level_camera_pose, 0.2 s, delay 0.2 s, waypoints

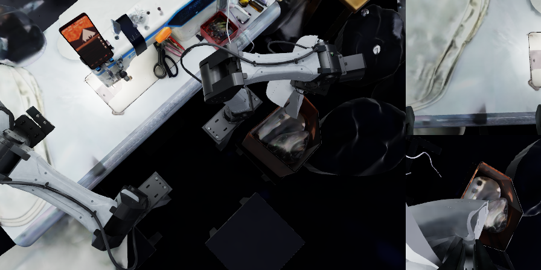R 309 931 326, 12 97 21, 93 -4 -35, 8. L -430 767 140, -32 88 34, 73 0 68, 98. Camera 1075, 0 98 18, 100 0 0
R577733331512597521593496465008 L392692285468588534573500568098

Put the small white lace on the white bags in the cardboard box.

R577735331510597523592500460000
